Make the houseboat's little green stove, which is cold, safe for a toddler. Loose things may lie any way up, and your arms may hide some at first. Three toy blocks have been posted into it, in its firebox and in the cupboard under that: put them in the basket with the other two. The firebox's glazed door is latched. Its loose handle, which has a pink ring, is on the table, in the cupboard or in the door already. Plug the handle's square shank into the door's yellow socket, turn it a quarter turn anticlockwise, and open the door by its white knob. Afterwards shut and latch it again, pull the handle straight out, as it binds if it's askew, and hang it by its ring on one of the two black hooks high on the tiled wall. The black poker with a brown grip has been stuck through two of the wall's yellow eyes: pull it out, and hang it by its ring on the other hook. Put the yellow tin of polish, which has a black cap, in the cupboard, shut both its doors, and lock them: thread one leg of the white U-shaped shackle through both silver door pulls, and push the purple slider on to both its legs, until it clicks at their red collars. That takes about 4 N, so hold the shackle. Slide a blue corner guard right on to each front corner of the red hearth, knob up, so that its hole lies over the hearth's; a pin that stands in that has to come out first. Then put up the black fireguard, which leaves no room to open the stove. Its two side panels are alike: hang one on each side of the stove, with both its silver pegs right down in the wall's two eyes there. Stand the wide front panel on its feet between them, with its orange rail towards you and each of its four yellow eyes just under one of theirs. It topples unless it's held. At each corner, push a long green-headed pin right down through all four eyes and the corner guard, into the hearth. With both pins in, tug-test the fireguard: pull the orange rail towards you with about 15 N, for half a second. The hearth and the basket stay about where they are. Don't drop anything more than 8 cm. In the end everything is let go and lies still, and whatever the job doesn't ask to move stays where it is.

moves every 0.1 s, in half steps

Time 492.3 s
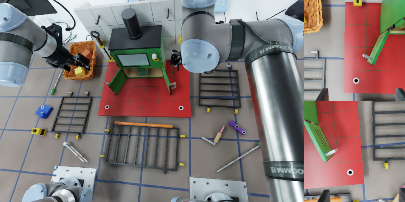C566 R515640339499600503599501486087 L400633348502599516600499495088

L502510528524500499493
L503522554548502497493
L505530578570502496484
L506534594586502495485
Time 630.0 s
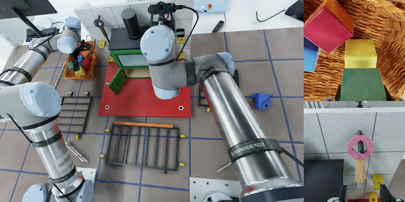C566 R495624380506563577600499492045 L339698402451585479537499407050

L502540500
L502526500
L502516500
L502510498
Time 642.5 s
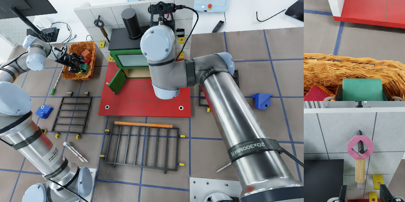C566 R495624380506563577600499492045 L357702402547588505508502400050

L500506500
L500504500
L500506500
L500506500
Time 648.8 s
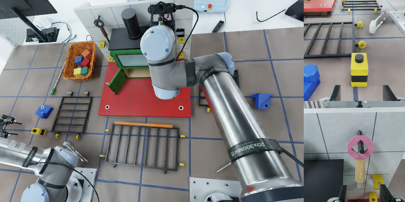C566 R495624380506563577600499492045 L268701304586550492490500400059

hold
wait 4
L526512498
L548524497
L580540493500502498500
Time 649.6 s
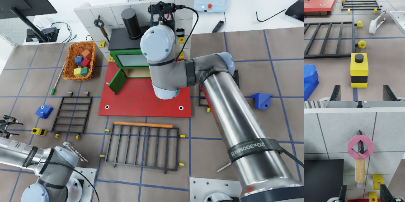C566 R495624380506563577600499492045 L270703303586550492490500400059

L602550492
L602552490
L594548490
L580540491
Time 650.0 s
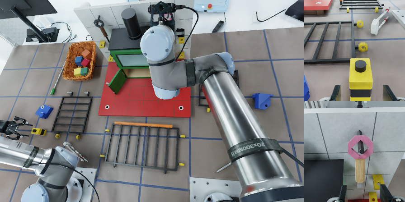C566 R495624380506563577600499492045 L282709302587549491489500401059

L570534494
L550526495
L536518496
L522510499
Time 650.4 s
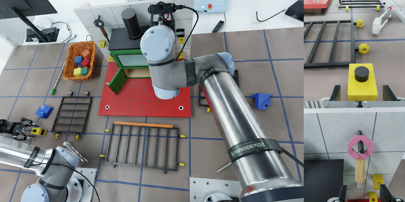C566 R495624380506563577600499492045 L289713302587549491489500401059

L512504499
L506500500500500500460
L504498500500500500460
L502498500500500500460
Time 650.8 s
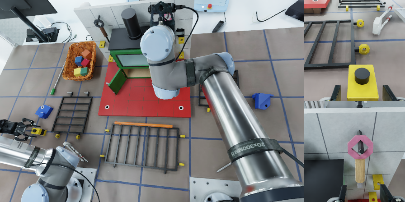C566 R495624380506563577600499492045 L290714301587549491489500401051

hold
L500498500500500500460
L500500500500500500466
L500500500500500500466
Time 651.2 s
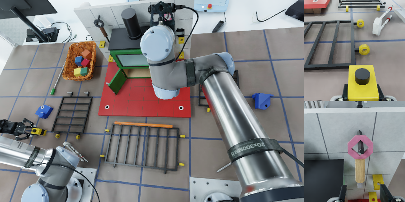C566 R495624380506563577600499492045 L290713301587549491489500401035

L500500500500500500466
L500470500
L500440500
L504404502500498500490
L506378504500494500490
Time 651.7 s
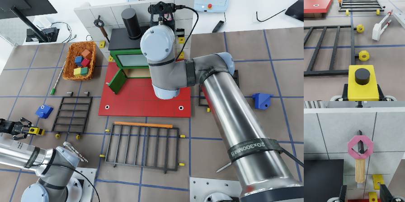C566 R495624380506563577600499492045 L290707301587549491490500401035

L523344511500484500490
L537320516500474500490
L558306522500464500490
L576298529500458500490
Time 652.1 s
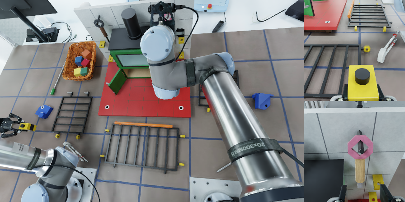C566 R495624380506563577600499492045 L294687303587549499499500400035

L599304538500452500490
L617312543500450500490
L637332552500446500490
L654348558500444500490
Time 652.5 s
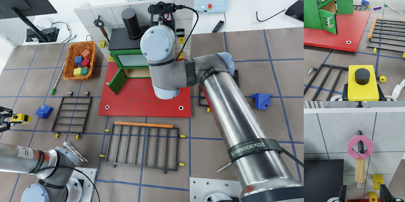C566 R495624380506563577600499492045 L308664309585549517520500402035

L672374565500444500490
L685394571500444500490
L697420574500444500490
L703442575500444500490
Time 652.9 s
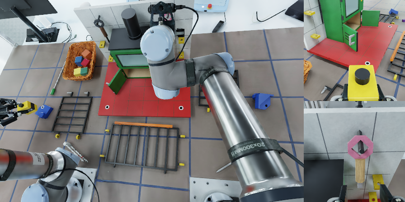C566 R495624380506563577600499492045 L329650317579550537542500409035

L709466577500446498490
L711482577500446498490
L701498572500450498490
L689508566502456498490
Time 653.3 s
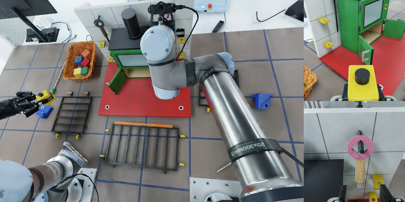C566 R495624380506563577600499492045 L354647327568551553562500421035

L666514558502462498490
L647518549502468498490
L631520542502472498490
L619520537502474498490
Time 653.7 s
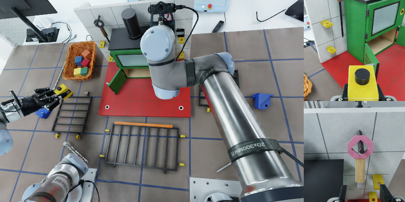C566 R495624380506563577600499492045 L372650334559551563573500431035

L610522535502476498490
L606526535502476498490
L611532537502476498490
L617536539502474498490
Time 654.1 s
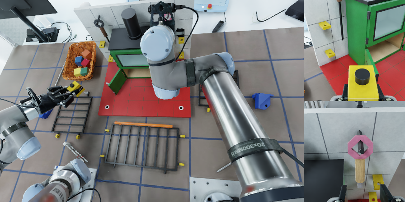C566 R495624380506563577600499492045 L385653338553551568579500439035

L629546544502470498490
L641552549502468498490
L654562555502464498490
L662568558502462498490
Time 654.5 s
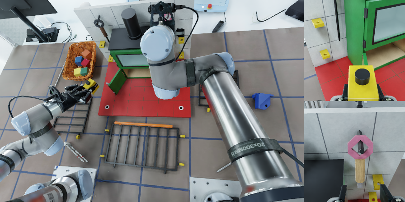C566 R495624380506563577600499492045 L401660344544551574586500449035

L670576563504460498490
L678586565504458498490
L682598565504456498490
L686606564504456498490
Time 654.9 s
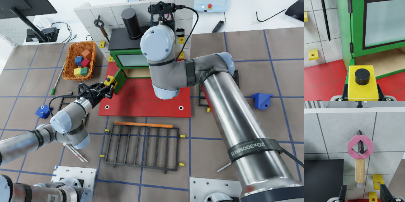C566 R495624380506563577600499492045 L421670352531551580593500464035

L686614564502454498490
L686620562502454498490
L670618556502458500490
L655612550502460500490
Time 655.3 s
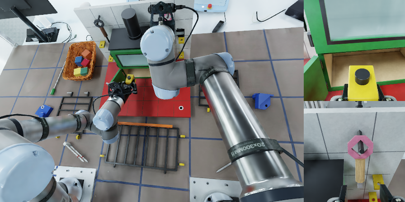C566 R495624380506563577600499492045 L443684360516550585598500482035

L612584533502472500490
L573558521500482500490
L541534511500490500490
L520518505
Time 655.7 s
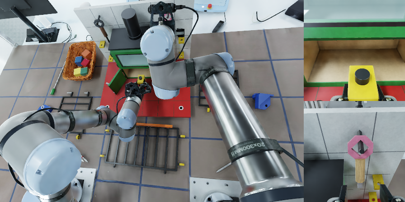C566 R495624380506563577600499492045 L454691363508550586600499491035

L508510503
L504506502
L500504502
hold
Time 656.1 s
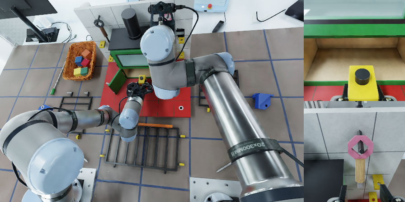C566 R495624380506563577600499492045 L455692364507550586600500492035

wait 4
L499500520502500500490
L501502540504500502490
L504506564
L505508584
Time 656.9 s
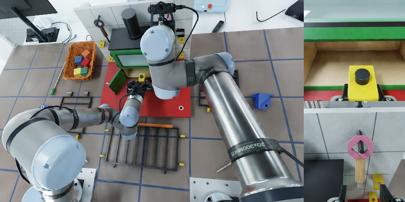C566 R495624380506563577600499492045 L455693368507549587600500492035

L508508596
L508510602
L508512594
L507514584
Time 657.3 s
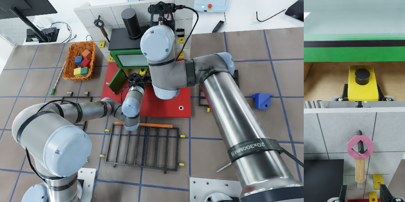C566 R495624380506563577600499492045 L455694379506549587600500492035

L506516562
L505518544
L502516526
L501512514
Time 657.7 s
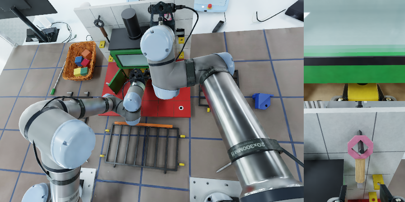C566 R495624380506563577600499492045 L456696385506549587600501492035

L500508508
L502504504
hold
hold
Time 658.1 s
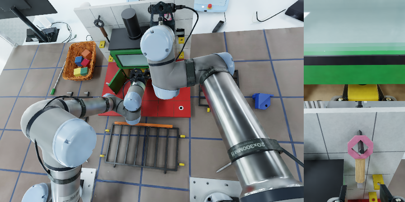C566 R495624380506563577600499492045 L456697386506549587600501492035

hold
L500498498500502500528
L500498498500500500528
L500498498500500500528
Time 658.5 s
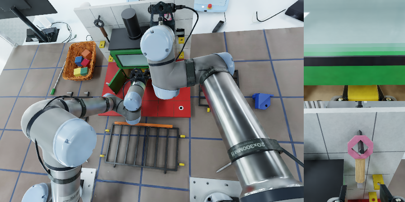C566 R495624380506563577600499492045 L456697386507549587600500492039

L498498498500500500528
L496486474500500500519
L495472452
L493452416
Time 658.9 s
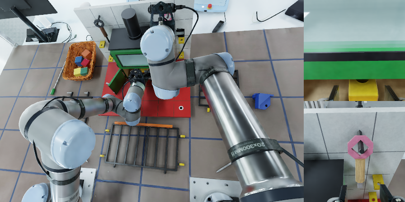C566 R495624380506563577600499492045 L456695384507549587600501492063

L493436388
L494446406
L496460432
L498476460
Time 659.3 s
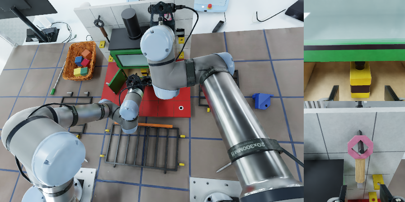C566 R495624380506563577600499492045 L455689372507549587600501492063

L499488480
L500494492
hold
L500502506
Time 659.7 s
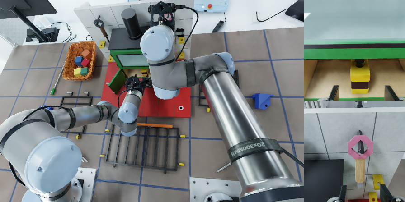C566 R495624380506563577600499492045 L455688370507549587600501492063

L500504508
L500504508
L500504508
L500506506
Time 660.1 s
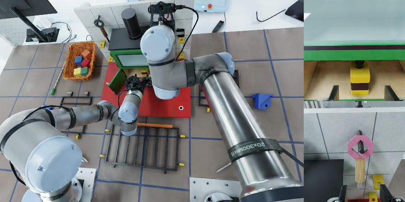C566 R495624380506563577600499492045 L455688370507548587600500492063

L500504504
hold
hold
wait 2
R507530486485496519492 L478468497487504491491
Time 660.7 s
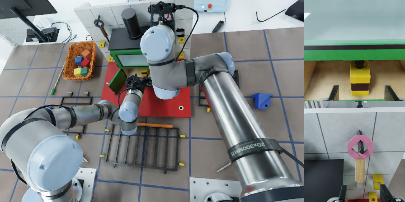C566 R495624380506564577600499492045 L455688371507549587600500492063

R514558469470492538492 L458436497477506483491
R529606454454490559483 L418400497460510468479
R539642443444488572483 L388374497445514459479
R544672437439486578480 L354378497433516448475
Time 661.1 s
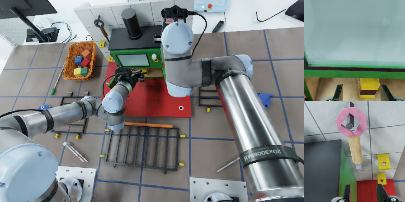C566 R498636375489575565598518495033 L447678372516560578599489489048

R544688435437486580482 L331386497422518443475
R534698436439486580480 L321420493416520437474
R524706438439486580482 L317448489414520433475
R500708438439488580481 L335494486414520431474
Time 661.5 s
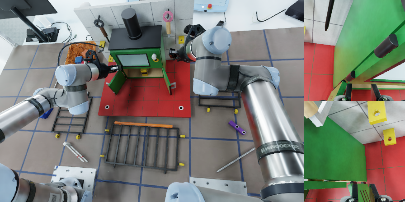C566 R502660368460581542588548492015 L426670372538577551592462489023

R480706439437488582482 L353532483413520429476
R455662447450490565488 L396576476418518431484
R435616454463494548490 L434608472420518435485
R421570461478506531500 L486592467441510452500
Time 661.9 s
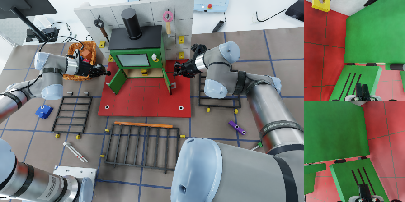C566 R498680361436573523572568483001 L412678369562576519577437501002

R412538465487518517500 L526566462462504468500
R404520474495530508500 L556536458479488481500
R401510484496538504500 L573518455491474491500
R400502500498546502500 L588510462496462494500
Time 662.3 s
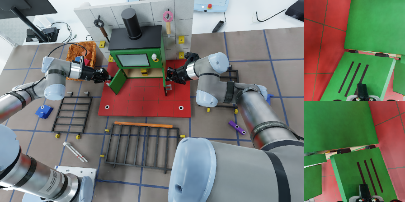C566 R487684358435571527566570473000 L417684365569571512570430511001

R401498514500552502500 L596502472500456498500
R406496534500556502500 L597498488500452498500
R413498550500558502500 L596496502500450498500
R428500561500558502500 L585496515500452498500
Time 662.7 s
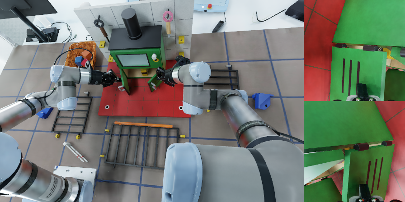C566 R476684362443571540558570459000 L428684363566571525566429525001

R440500570502554502500 L576498523500454498500
R458498565502544502500 L564498530500458498500
R471498554502534500500 L554498533500462500500
R482498537502522500500 L544500535500466500500
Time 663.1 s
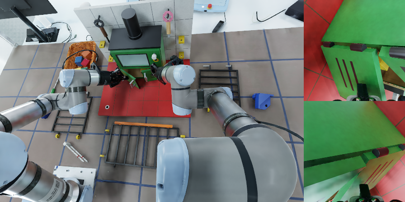C566 R470684369451571551549571449000 L436684366561571536560429537001

R491498523500512500500 L537498540502468500500
R495498512500506500500 L528498538502472500500
R498500506 L522498537502476500500
R509482489 L516498531500482500500
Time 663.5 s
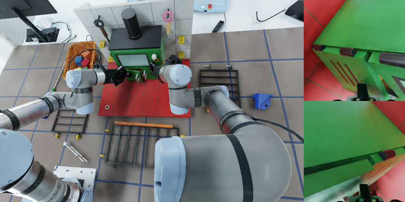C566 R469684371453571553547571447000 L440684370556571544556429543001

R523464477 L512498525500486500500
R534448462 L507498518500490500500
R543436451 L505498512
R534448460 L502498506
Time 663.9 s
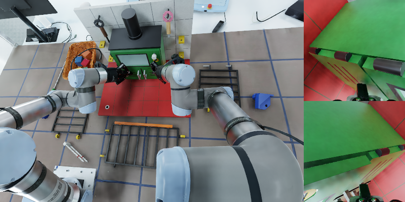C566 R472679367454571553547571447000 L441684373554571546554429546001

R524464470 L502498504
R513478483 L487480491
R507490492 L475464480
R504494496 L460446468
